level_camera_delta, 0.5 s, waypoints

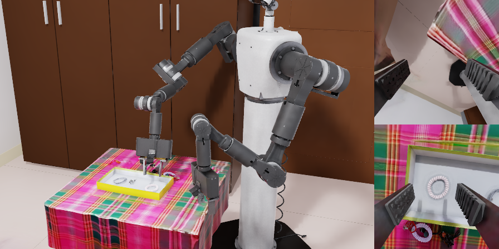R -142 801 1617, -6 95 -30, -98 0 21, 59. L 67 788 1336, 6 100 -1, -38 3 93, 80. Camera 878, 0 34 94, 100 0 0

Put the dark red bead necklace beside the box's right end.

R499494500500500500499 L500500500
